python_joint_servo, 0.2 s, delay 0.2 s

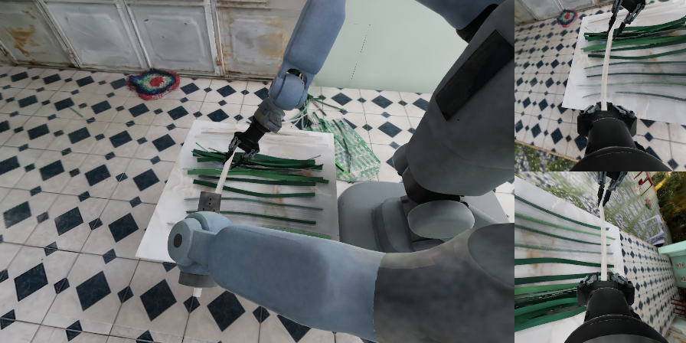R joints 50 73 -117 95 72 -13 13, 603 -25 89, 56 32 -76, 82 -6 58, 29. L joints -46 -49 108 -73 -53 7 39, 612 240 92, 23 -32 -92, -97 -9 -21, 17. Camera 448 457 722, 7 -59 -80, -99 -13 0
right.servo_j([0.865, 1.271, -2.049, 1.655, 1.261, -0.232, 0.229])
right.gripper.move(0.029)
left.servo_j([-0.802, -0.856, 1.884, -1.270, -0.926, 0.116, 0.685])
left.gripper.move(0.017)

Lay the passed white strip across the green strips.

right.servo_j([0.867, 1.245, -2.041, 1.692, 1.306, -0.256, 0.267])
right.gripper.move(0.030)
left.servo_j([-0.801, -0.856, 1.886, -1.268, -0.924, 0.118, 0.685])
left.gripper.move(0.000)
